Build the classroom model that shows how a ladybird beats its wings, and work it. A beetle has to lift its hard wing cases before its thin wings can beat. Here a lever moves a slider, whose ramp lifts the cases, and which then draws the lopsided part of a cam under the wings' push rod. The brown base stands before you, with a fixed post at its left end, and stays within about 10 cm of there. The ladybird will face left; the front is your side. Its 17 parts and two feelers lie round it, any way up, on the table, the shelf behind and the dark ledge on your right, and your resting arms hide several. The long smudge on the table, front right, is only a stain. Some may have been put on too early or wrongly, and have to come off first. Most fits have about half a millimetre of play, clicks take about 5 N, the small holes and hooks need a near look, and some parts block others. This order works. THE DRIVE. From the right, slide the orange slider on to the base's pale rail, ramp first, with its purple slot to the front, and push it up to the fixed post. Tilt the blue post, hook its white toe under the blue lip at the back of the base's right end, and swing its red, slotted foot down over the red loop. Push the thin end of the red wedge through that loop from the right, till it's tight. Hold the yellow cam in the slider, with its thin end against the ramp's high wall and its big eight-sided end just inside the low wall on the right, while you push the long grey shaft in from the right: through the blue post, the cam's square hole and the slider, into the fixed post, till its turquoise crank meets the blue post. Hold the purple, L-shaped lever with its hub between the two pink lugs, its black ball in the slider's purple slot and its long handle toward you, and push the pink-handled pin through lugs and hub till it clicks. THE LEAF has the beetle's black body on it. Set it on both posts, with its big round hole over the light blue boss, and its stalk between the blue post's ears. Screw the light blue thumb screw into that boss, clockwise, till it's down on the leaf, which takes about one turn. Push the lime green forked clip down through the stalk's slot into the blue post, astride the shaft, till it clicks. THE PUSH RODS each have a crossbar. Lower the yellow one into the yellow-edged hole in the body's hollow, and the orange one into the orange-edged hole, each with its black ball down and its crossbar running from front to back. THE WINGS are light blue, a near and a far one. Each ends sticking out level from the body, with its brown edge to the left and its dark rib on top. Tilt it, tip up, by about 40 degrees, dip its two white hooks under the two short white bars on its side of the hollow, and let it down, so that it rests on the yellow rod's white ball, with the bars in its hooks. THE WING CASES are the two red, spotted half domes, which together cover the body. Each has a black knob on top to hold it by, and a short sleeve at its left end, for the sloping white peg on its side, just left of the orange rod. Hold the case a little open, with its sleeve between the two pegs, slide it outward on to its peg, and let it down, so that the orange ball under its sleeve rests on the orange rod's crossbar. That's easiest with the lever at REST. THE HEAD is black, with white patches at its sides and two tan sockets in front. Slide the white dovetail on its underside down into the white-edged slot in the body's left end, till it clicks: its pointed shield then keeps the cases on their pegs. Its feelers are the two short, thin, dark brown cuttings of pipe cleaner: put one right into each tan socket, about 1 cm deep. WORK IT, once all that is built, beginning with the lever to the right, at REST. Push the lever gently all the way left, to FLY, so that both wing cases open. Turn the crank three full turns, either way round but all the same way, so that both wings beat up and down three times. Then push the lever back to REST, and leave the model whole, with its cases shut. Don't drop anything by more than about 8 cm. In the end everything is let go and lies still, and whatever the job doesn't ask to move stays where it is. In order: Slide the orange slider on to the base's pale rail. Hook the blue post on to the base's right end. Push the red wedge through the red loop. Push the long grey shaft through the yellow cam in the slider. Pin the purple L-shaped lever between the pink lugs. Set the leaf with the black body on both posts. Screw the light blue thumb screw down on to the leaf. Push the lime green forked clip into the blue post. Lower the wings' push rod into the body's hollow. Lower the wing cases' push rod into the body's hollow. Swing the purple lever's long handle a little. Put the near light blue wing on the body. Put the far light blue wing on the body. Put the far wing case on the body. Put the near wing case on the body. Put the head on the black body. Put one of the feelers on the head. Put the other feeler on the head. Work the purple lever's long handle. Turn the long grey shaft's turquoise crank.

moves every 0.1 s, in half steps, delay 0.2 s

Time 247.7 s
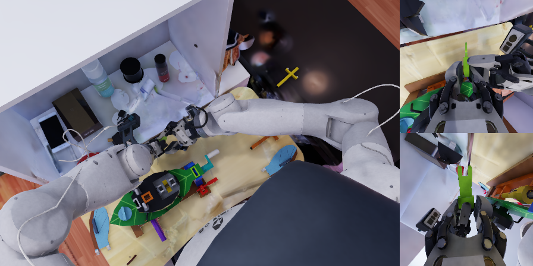C573 R466751320421560484553551432036e591692317 L467751321522587545584460536012e430632251

L500500500500500500489
L500500500500500500489
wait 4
R502500501500500500514
R502500501500500500513
R517486504500500500512
R535474509
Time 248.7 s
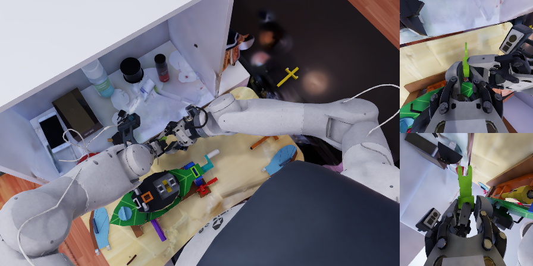C573 R466750320421560484553551432041e592691317 L467751321522586545584460536012e430632251

R546468514
R547468512
R529480507
R512494503
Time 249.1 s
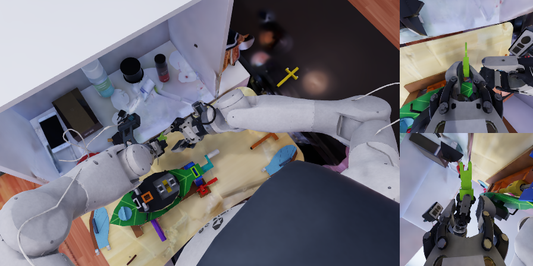C573 R473745321421559484553551432047e597688317 L467751321522586545584460536012e430632251

hold
R503502502
R502502504
R503502502
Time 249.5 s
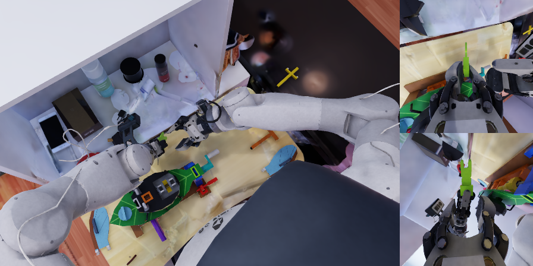C573 R475743322421559484553552432047e600686317 L467751321522586545584460536012e430632251

R502502504
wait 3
R517512511501500491500
R535524523501498481500
R549526538504498476500
R555522544505500474500
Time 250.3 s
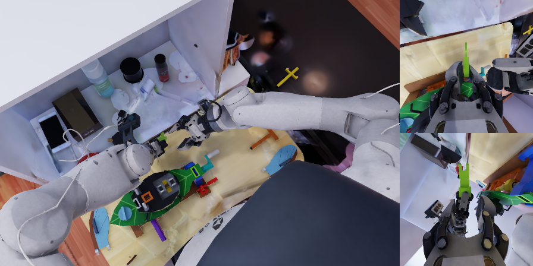C573 R478745323424563483556549433047e600685318 L467751321522586545584460536012e430632251

R551518539506500477500
R551516539506500480500
R555518539504500479500
R559518544504502479500
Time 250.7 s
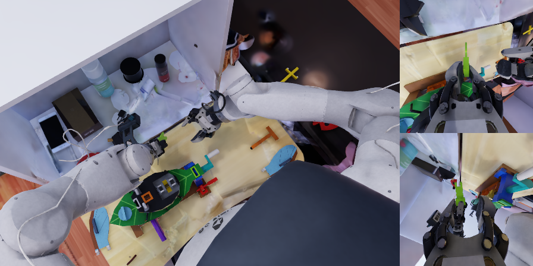C573 R488750330436576485564541435047e602682319 L467751321522586545584460536012e430632251

R536510529503502488500
R536510529503500488500
R550514533504500483500
R563516547508502481500e512470511
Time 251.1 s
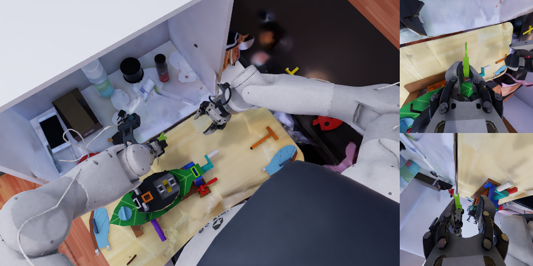C573 R498753337446583487568534435047e604679320 L467751321522586545584460536012e430632251

R537508527505502489500e507472512
R537508527504502491489
R549512535504500486489
R564516545505502482492
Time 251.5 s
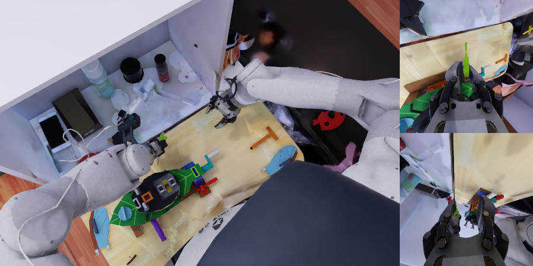C573 R507755343455588490571529436046e606675322 L467751321522586545584460536012e430632251

R534508528504502491500
R536508529505502489500
R549512535506502484500e503476509
R563514547507504483500e505472511
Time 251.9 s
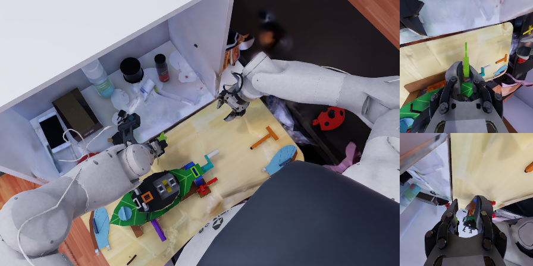C573 R516757350463593493573524436037e607672322 L467751321522586545584460536012e430632251

R540508529505502489500
R537508527504502491500
R550512533504502486500
R562514544507504483500
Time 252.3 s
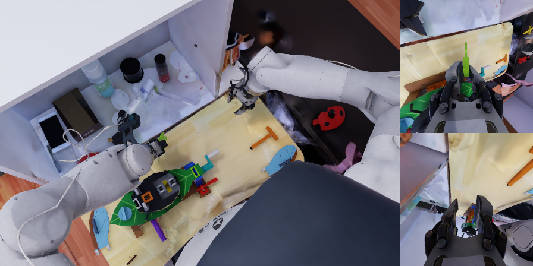C573 R526759356472596497574519436037e608669323 L467751321522586545584460536012e430632251

R537508527504502491500
R537508527505502489500e497480508
R552512534507504486500e496478509
R564514548509504482500
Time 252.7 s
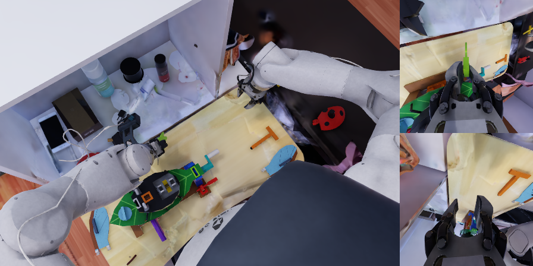C573 R535762363481598500575515435037e608668323 L467751321522586545584460536012e430632251

R540508529505502489500
R535508526504504491500
R547512534506504487500
R560518543508506481500
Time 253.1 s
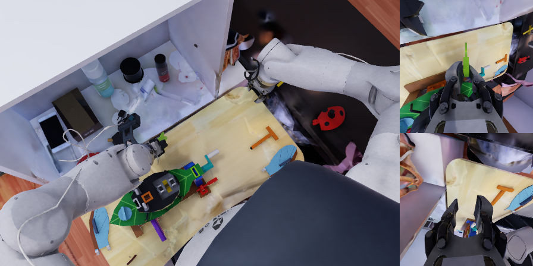C573 R545764370490599505574511434037e607665325 L467751321522586545584460536012e430632251

R535510523505504489500e488486511
R532510524505502489500
R548514537508504484500
R560518543509506479500
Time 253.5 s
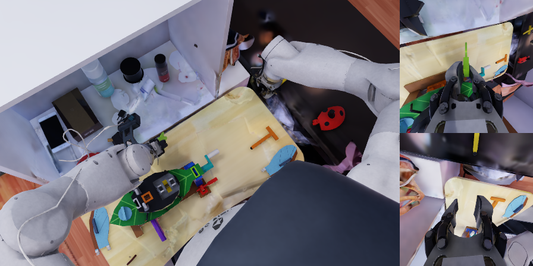C573 R554766376500600509573506432037e606664326 L467751321522586545584460536012e430632251

R537512524506502487500
R530514520504502491500
R534516525505504489500e482494509
R535516526505504489500e481492511
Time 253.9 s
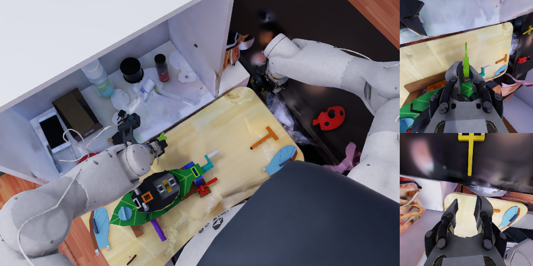C573 R563769382510598514571502430037e604664327 L467751321522586545584460536012e430632251

R529510524507502490500
R521508519504502493500
R512512511
R507518504
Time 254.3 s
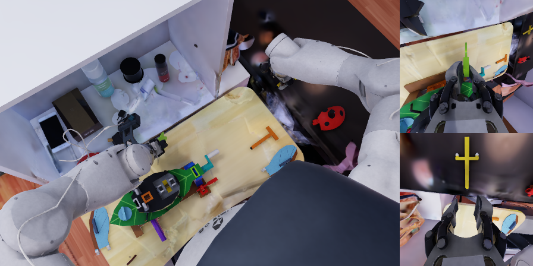C573 R570771387517597517569500428037e601664328 L467751321522586545584460536012e430632251

R503518502e482494509
R503516502e481490511
R503512507
R504512505
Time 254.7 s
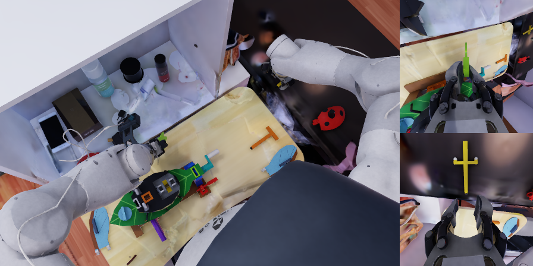C573 R571774388518597517569500428037e599664329 L467751321522586545584460536012e430632251

R501514503
R502510501
R497504501
hold
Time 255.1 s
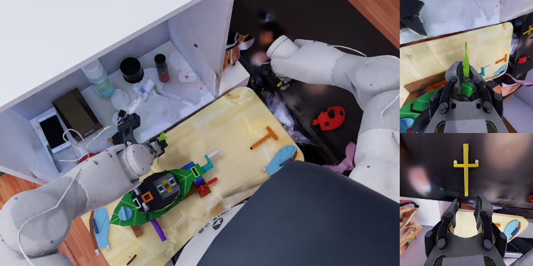C573 R572776389518597517569500428037e597664330 L467751321522586545584460536012e430632251

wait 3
Le481518485
Le463536468
Le457548459
L503498502e461554457
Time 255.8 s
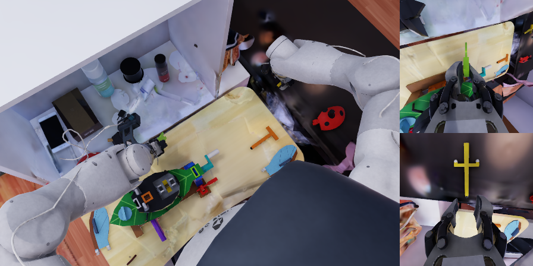C573 R572777389518597517569500428037e596665330 L466751320521587545585461536012e428634249

L498498503e462558453
L491498503e468554457
L488498504
L483498503
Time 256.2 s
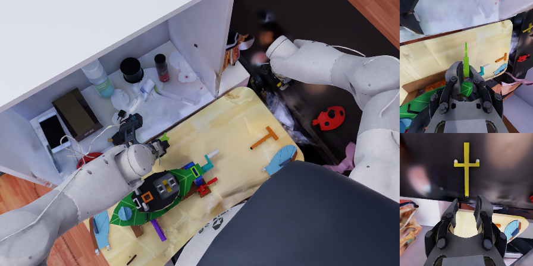C573 R572777389518597517569500428037e596665330 L469751320523586545584459535012e422642243

L486500503
L490500501
L496500499
hold
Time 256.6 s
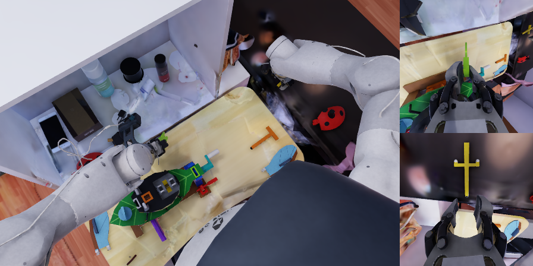C573 R572777389518597517569500428037e596665330 L467751321522586545584459536012e420645241

hold
hold
hold
hold
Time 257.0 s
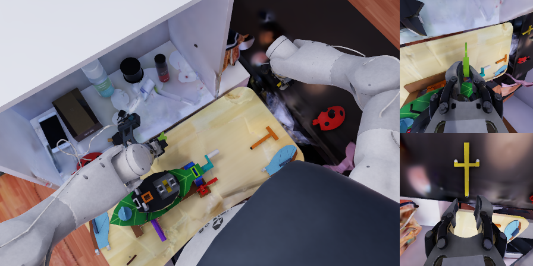C573 R572777389518597517569500428037e596665330 L467751321522586545584460536012e420646240

L515490488492500502490
L530482477483500501490
L549464473476500501490
L556454467471500504490
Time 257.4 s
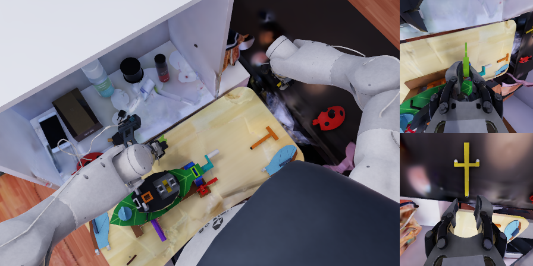C573 R572777389518597517569500428037e596665330 L468751318521589541584462539012e420645241

L563446467471502504490
L564446466469502503490
L560450468469500503490
L557454468471500504490
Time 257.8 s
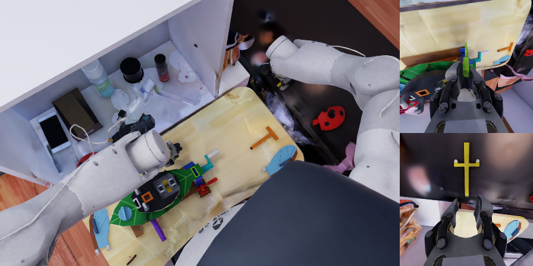C573 R572777389518597517569500428037e596665330 L479743310519596520584474547012e424638246

L548466475469500506490e563452547
L539478481471500504490e570450547
L512490496484500506490
L505504496481500507490
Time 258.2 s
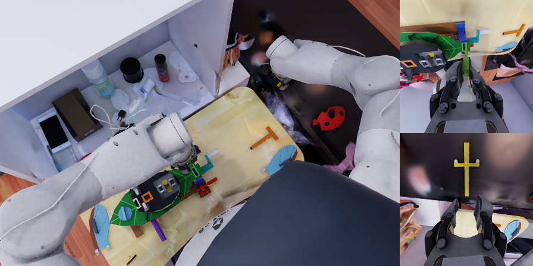C573 R572777389518597517569500428037e596665330 L491736302518598495584487552012e434632254

L512514489472500505490e569490534
L508512498482500505490e560486528
L492514509497500505490
L491516506
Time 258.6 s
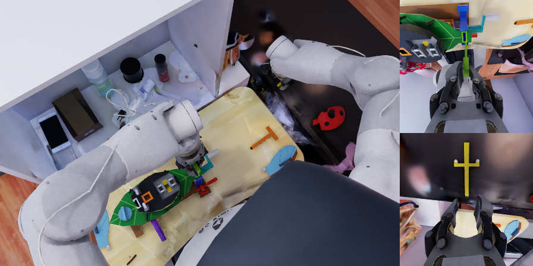C573 R572777389518597517569500428037e596665330 L495736299515597479585498553012e445629260

L497516501
L500516500e519498508
L499516502499500502490e523496508
L493516503
